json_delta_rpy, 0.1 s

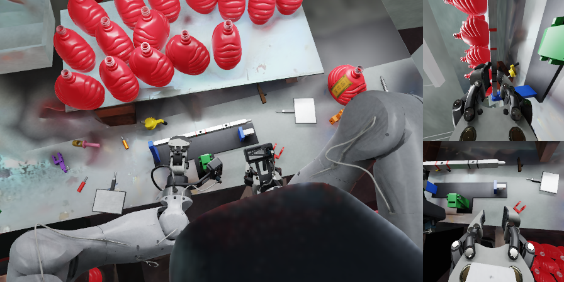R 368 -147 126, 79 1 -61, 0 -100 -1, 39. L 481 41 130, 95 -27 -17, -17 2 -98, 12. Camera 163 35 1042, 31 -8 -95, -26 -97 0

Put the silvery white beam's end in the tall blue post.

{"right": {"grip": 0.33}, "left": {"grip": 0.00}}
